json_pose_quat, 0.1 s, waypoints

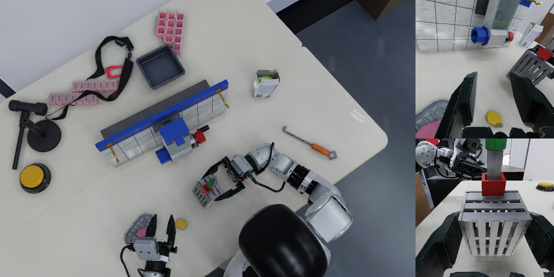R 223 -5 90, 5 100 4, 100 -5 0, 60. L 229 141 111, 72 -67 -18, -61 -74 29, 38. Camera 80 115 1139, 23 -17 -96, -59 -81 0
{"right": {"position": [0.223, -0.005, 0.090], "rotation": [0.496, -0.502, -0.477, -0.524], "gripper": 0.060}, "left": {"position": [0.229, 0.141, 0.111], "rotation": [0.320, 0.747, -0.173, 0.556], "gripper": 0.038}}

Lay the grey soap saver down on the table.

{"right": {"rotation": [0.497, -0.496, -0.482, -0.524], "gripper": 0.020}, "left": {"position": [0.227, 0.099, 0.128], "rotation": [0.409, 0.660, -0.315, 0.545], "gripper": 0.040}}
